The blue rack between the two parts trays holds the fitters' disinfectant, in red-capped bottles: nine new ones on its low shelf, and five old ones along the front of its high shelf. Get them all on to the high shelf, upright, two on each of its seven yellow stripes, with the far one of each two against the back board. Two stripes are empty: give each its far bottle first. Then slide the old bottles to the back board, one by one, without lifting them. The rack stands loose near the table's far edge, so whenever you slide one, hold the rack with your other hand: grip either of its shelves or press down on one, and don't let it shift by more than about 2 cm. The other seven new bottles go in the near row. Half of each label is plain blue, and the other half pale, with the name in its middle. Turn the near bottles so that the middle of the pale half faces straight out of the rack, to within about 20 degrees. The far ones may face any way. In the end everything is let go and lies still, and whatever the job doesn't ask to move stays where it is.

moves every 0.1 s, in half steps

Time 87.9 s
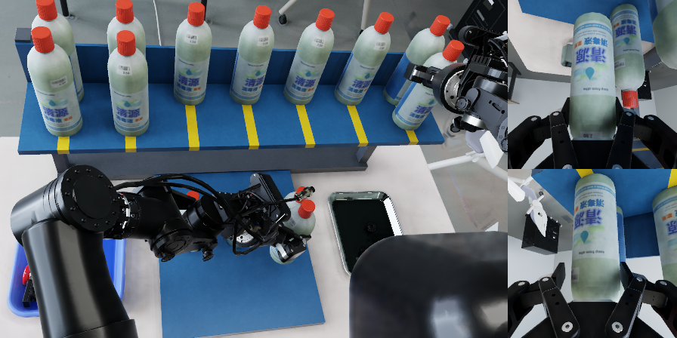C555 R609638405521559578403500525073e608580296 L556693351571560536545500411058e468614307

R491492471 L481428510502480500490e469458474
R490488467 L481426510502480500490e469462472
R494492479 L489454507500488498490
R492502481e478488479 L489454509502490498490
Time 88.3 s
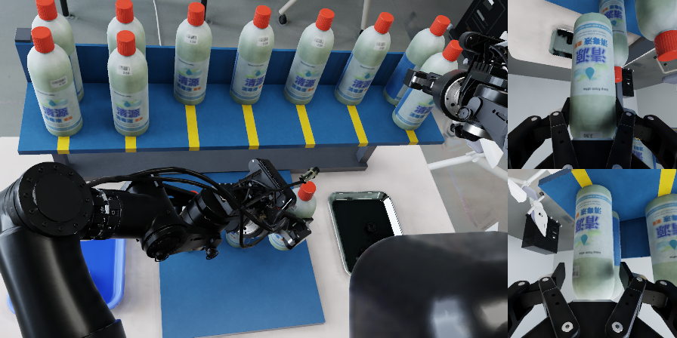C555 R607637400520559578403500525073e607578292 L552682353567560545556500417057e464606302

R487510472500498502500e477486477 L482444512500482500490
R484510468498496500500 L484424518502478500490
R492504481 L493454509502490500490
R484524486500494502500 L491454509502490498490
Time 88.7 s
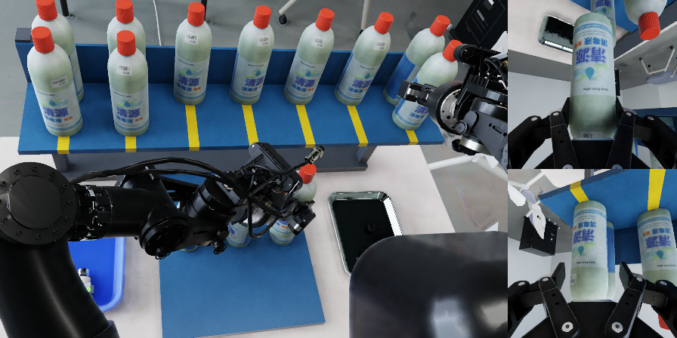C555 R604639395518560578402501522073e605576288 L550671355561560552565500424057e462600298

R470546482498488502500 L482444512500482500490
R461562475494486501500 L484424518502478500490
R480538485496494501500 L493452511502488500490
R476536485498492502500 L491452511504488500490
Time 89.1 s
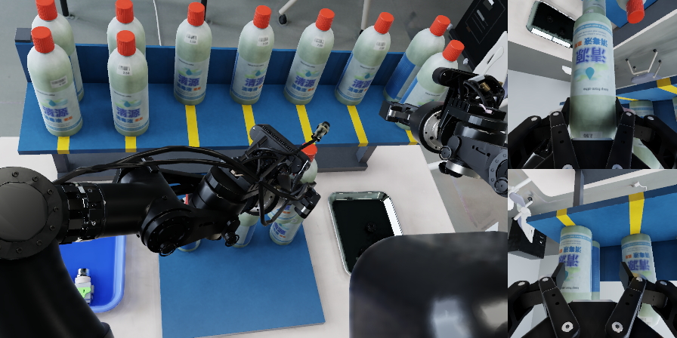C555 R597648391511562578401501514073e605576289 L547661358554560559574500432057e462594294

R462542481498488502500 L482444514500480500490
R455556472494486501500 L484426518504478499490
R474536483496492501500 L490450513504486500490
R472532480496492501500 L488452517502486500490
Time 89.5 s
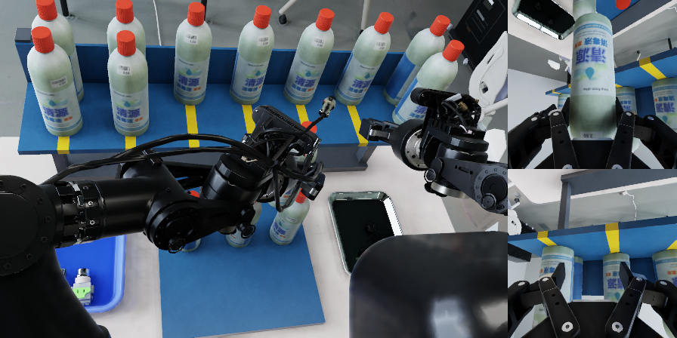C555 R589656387504563577400500505073e604577290 L544650360546560565582500443057e462589290

R461534475498488500500e499504508 L481444522500480500490
R452544468496486500500e499506512 L478428530504478499490
R474532479496492501500 L488452519504486500490
R474534479496492501500 L485458526502486500490e527468479
